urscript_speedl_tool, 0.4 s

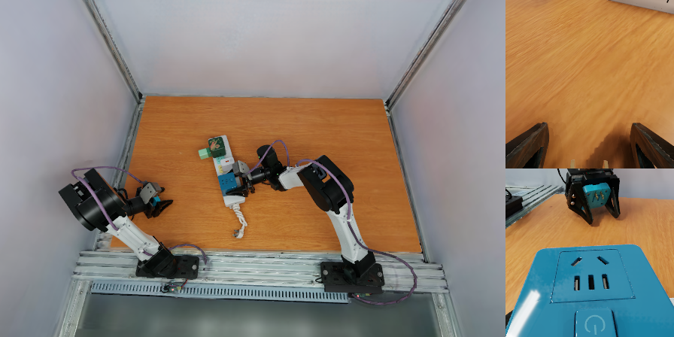R -86 943 429, -95 22 -22, -22 2 97, 62. L -325 982 399, 68 51 52, 61 -1 -79, 59. Camera 999, 0 88 47, 100 -1 0

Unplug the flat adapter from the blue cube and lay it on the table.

speedl(in_tool([0.000, 0.000, 0.000, 0.00, 0.00, 0.00]), a=5) # right
rq_move(134) # right
speedl(in_tool([0.005, -0.001, 0.011, 0.04, 0.16, -0.02]), a=5) # left
rq_move(108) # left
